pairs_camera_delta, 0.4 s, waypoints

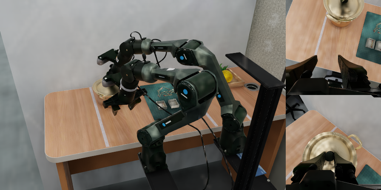R -141 -57 1270, -41 60 69, 54 -45 72, 22. L -76 52 1068, -20 59 78, 85 -28 44, 60. Camera 734, 0 -84 -54

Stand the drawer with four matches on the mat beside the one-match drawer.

R: position x=+1 y=+2 z=+2 rotation rx=+0.4 ry=+0.2 rz=-0.3 grip=+19 | L: position x=+0 y=+0 z=+0 grip=+1
